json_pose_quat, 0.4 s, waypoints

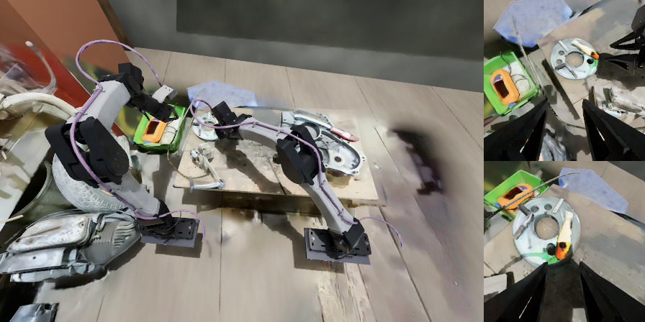R 444 154 70, 57 38 -72, 57 -82 1, 44. L 413 350 187, 41 -26 -87, -52 -85 1, 49. Camera -81 -17 720, 48 9 -87, 9 -99 -5
{"right": {"position": [0.444, 0.154, 0.070], "rotation": [0.105, -0.886, -0.278, -0.356], "gripper": 0.044}, "left": {"position": [0.413, 0.350, 0.187], "rotation": [0.074, 0.932, -0.261, 0.242], "gripper": 0.049}}

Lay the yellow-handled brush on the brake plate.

{"right": {"position": [0.401, 0.109, 0.159], "rotation": [0.112, -0.882, -0.275, -0.367], "gripper": 0.060}, "left": {"gripper": 0.050}}
